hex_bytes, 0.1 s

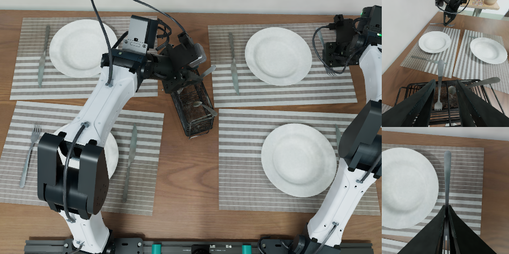R 426 819 518, -6 88 46, 100 2 9, 5. L 29 719 401, 78 59 22, 28 -1 -96, 37. Camera 907, 2 94 34, 100 -2 0

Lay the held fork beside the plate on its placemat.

80C81F8127EC7ED80EFFF7F78008027FE802817949
